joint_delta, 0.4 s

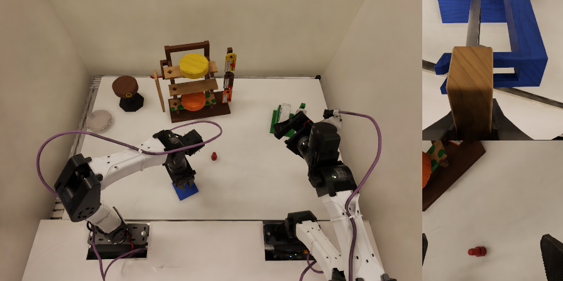R joints 8 42 51 -33 4 43, 266 -256 279, 90 6 -43, -23 -77 -59, 82. L joints -50 91 67 -64 0 -79, 148 72 114, 3 -4 -100, 47 -88 4, 15. Camera -166 -8 964, 50 -1 -86, 0 -100 1

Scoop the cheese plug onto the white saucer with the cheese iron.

L504485484500502504485
